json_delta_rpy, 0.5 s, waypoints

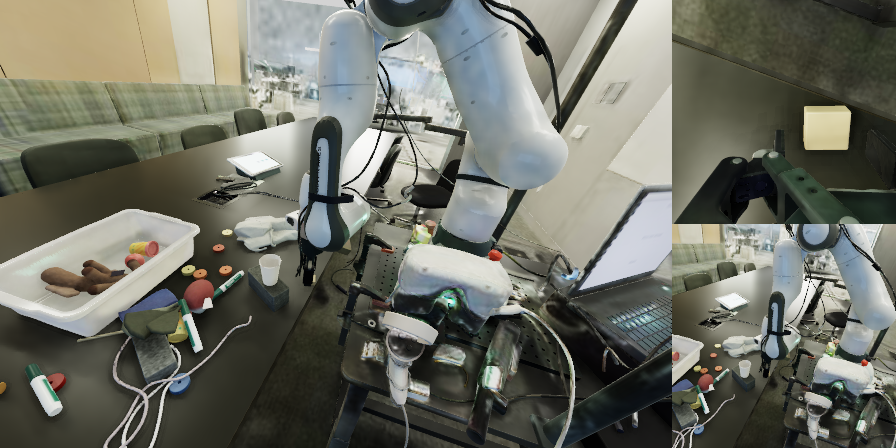R 360 35 23, 2 0 -100, -31 95 0, 60. Camera 193 562 563, 17 -84 -52, -95 -28 15

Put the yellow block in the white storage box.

{"arm": {"position": {"x": -9.7, "y": -3.7, "z": -7.4}, "rotation": {"roll": -0.3, "pitch": 1.3, "yaw": 1.0}}}
